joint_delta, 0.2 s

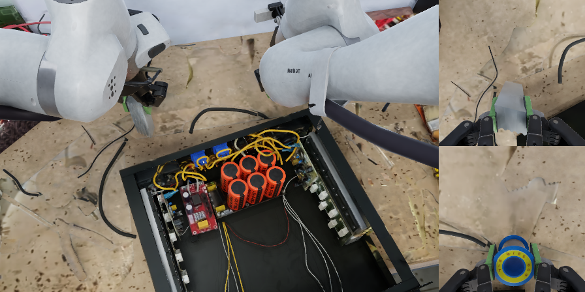R joints 8 38 3 -98 -5 147 4, 712 -201 64, 19 3 -98, 17 -99 1, 49. L joints -11 31 -9 -100 8 142 -3, 676 99 127, 19 -6 -98, -34 -94 -1, 35. Camera 204 30 771, 48 -9 -87, -19 -98 0

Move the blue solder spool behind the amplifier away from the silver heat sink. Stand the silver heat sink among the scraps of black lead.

R495490504488504504496460 L507486494484494504508465
